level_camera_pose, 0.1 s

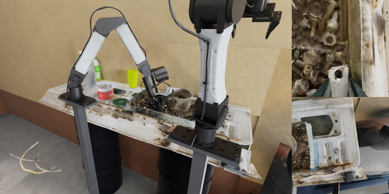R 364 29 619, 27 87 40, 83 0 -56, 98. L 68 410 762, 32 91 -25, -54 -4 -84, 19. Camera 440, 0 40 92, 100 0 0
R591507405527587540583500444098 L517602441532591475446496416019

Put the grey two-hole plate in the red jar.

L513588444538589475447499415012
